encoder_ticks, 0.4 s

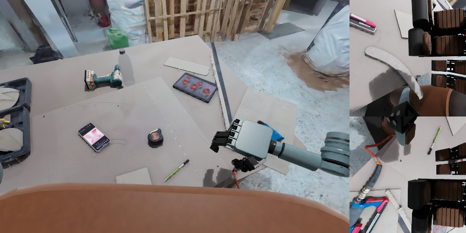R joints 151 -34 -5 103 -144 -21 17, 325 -198 143, 2 -2 -100, -77 -64 0, 58, tips -74 -68 112, -85 -135 118, -63 -150 116, -14 -81 61, 5 -92 52. L joints -117 -65 -103 -106 -75 -88 97, 61 140 36, 28 3 -96, 58 -80 14, 39, tips -73 76 106, -76 125 112, -54 137 111, -12 82 61, 8 92 53. Torso joints 229. Base. Camera 60 -2 687, 61 0 -79, 3 -100 3
3762,1656,1988,3216,409,1809,2238,58,-74,-68,112,-85,-135,118,-63,-150,116,-14,-81,61,5,-92,52,718,1304,876,838,1194,1050,3149,39,-73,76,106,-76,125,112,-54,137,111,-12,82,61,8,92,53,229,0,0,2048

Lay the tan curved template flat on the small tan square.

3762,1656,1988,3216,409,1809,2238,60,-74,-68,112,-85,-134,118,-63,-150,116,-14,-82,62,5,-92,53,739,1302,863,910,1196,1040,3097,42,-73,77,105,-76,125,112,-54,137,111,-12,82,61,8,91,53,229,0,0,2048
